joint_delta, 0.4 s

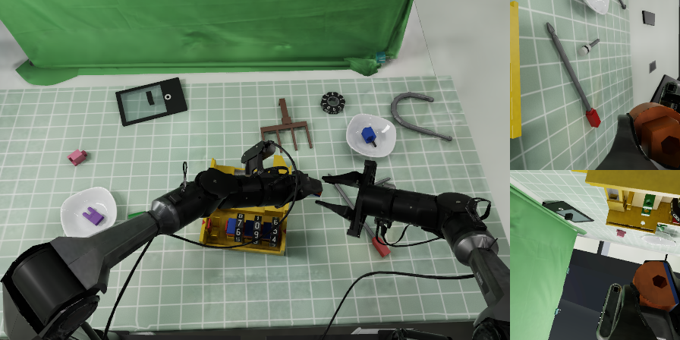R joints -11 80 -37 79 64 42, 279 -143 188, 37 84 -41, -92 28 -26, 43. L joints -44 100 -66 -80 25 19, 289 -107 185, 26 -82 -50, -7 -54 84, 39. Camera -1 -1 860, 44 0 -90, 0 -100 0

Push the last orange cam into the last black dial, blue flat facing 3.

R539517499529462481501 L500500500500500500461
